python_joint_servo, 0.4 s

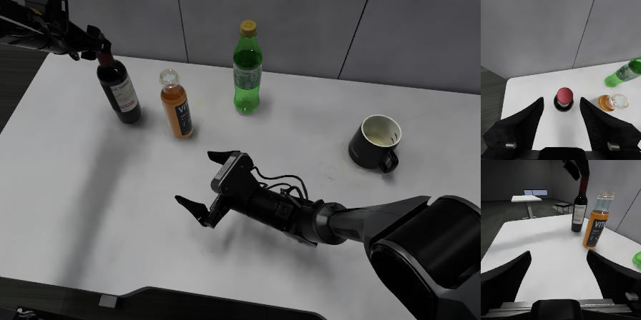R joints 42 123 -52 -33 -53 12, 308 97 102, 34 91 -24, 93 -35 -1, 99. L joints 7 100 -85 -20 40 29, 485 332 239, 65 -12 -75, -17 -99 1, 64. Camera 21 -29 689, 50 8 -86, 16 -99 0
right.servo_j([0.735, 2.153, -0.916, -0.584, -0.933, 0.214])
right.gripper.move(0.099)
left.servo_j([0.128, 1.742, -1.491, -0.351, 0.703, 0.504])
left.gripper.move(0.064)

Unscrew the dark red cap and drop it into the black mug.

left.servo_j([0.104, 1.786, -1.502, -0.356, 0.641, 0.501])
left.gripper.move(0.055)
